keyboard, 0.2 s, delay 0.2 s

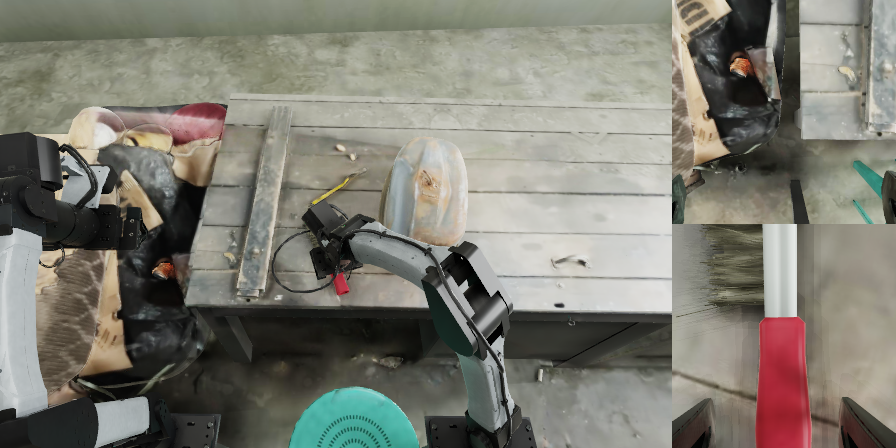R 12 812 445, -10 95 30, 95 0 31, 60. L -366 550 357, -2 89 45, 100 1 3, 98. Camera 846, 2 82 57, 100 -2 0

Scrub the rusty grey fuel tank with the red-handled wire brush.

R> f2 x10
